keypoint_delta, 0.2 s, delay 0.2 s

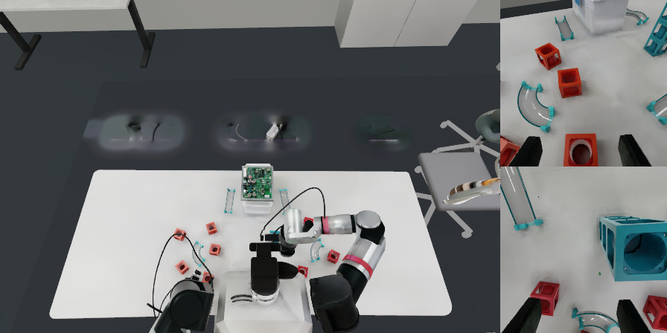R 137 1277 344, -4 100 -3, 12 4 99, 66. L -230 1309 216, 31 53 79, 93 0 -37, 66. Camera 1425, -2 86 51, 100 2 0

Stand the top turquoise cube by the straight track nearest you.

R475431551458496503443489514 L500500500504500499496500502
